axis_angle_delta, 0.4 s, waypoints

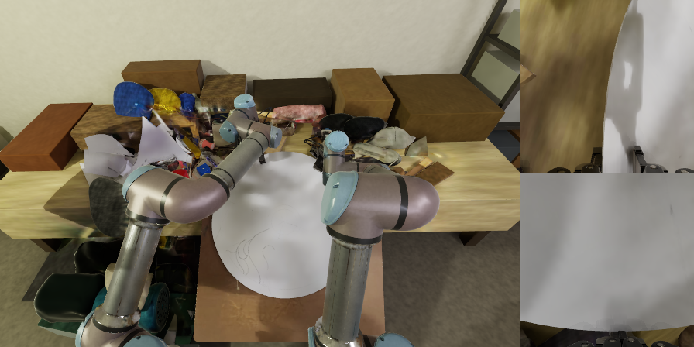R 781 -255 462, 58 0 -82, 45 83 32, 0. L 782 18 473, 0 -18 -98, -97 -24 4, 29. Camera -117 -4 1304, 70 2 -72, 0 -100 -3

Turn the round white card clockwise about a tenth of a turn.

right position: -1.4 -3.2 -1.1; rotation: 0.57 -0.03 -0.82 5.1
left position: 0.6 -3.2 0.5; rotation: 0.62 -0.07 -0.78 4.7; gripper: 0.0
